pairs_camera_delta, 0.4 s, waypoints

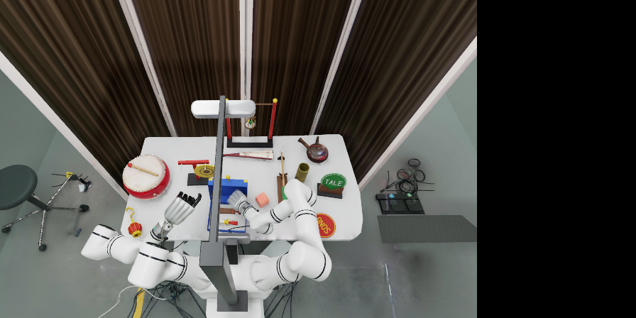R 5 248 1350, 6 64 77, -66 -55 51, 40, tips -11 92 122, -27 125 147, -23 74 84, -38 78 71, -54 82 61. L -172 154 1094, 51 -42 75, 58 -47 -66, 38, tips -5 91 122, 11 122 149, 15 79 82, 32 81 74, 49 84 68. Camera 1309, -2 -53 -85

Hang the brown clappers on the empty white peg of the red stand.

R: position x=+1 y=+15 z=+17 rotation rx=-0.1 ry=+0.0 rz=+0.0 grip=-2 thumb thumb_x=+0 thumb_y=+0 thumb_z=+0 index index_x=+0 index_y=+0 index_z=+0 | L: position x=+0 y=+0 z=+0 grip=-3 thumb thumb_x=+0 thumb_y=+0 thumb_z=+0 index index_x=+0 index_y=+0 index_z=+0
